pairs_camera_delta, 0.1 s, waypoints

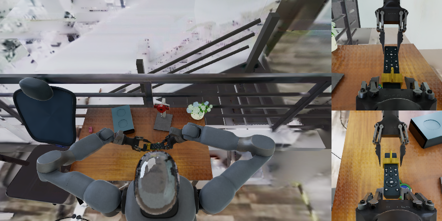R -26 238 1196, -56 41 72, 8 -83 55, 37. L -113 248 1223, 90 30 31, -9 83 -55, 57. Camera 1268, -1 -55 -84

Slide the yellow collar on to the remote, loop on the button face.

R: position x=+0 y=+0 z=+0 rotation rx=+0.6 ry=+0.3 rz=+0.5 grip=-37 | L: position x=-3 y=+0 z=+2 rotation rx=+0.1 ry=-0.1 rz=+0.0 grip=+1
